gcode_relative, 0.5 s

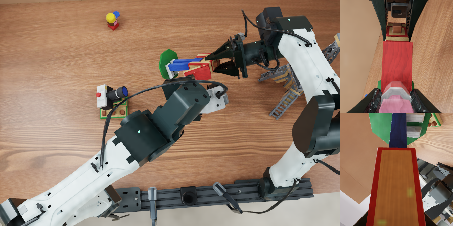R 334 -77 241, -5 96 -26, -63 -24 -74, 31. L 259 -15 288, 74 -37 -56, -66 -25 -71, 20. Camera -4 50 883, 31 -1 -95, -7 -100 -1

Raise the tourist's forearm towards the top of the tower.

T1 G91 G1 X-0.4 Y0.3 Z0.0 A0.0 B0.0 C0.0 S15.2
T2 G91 G1 X-3.6 Y-12.3 Z6.5 A7.3 B2.5 C8.4 S6.4
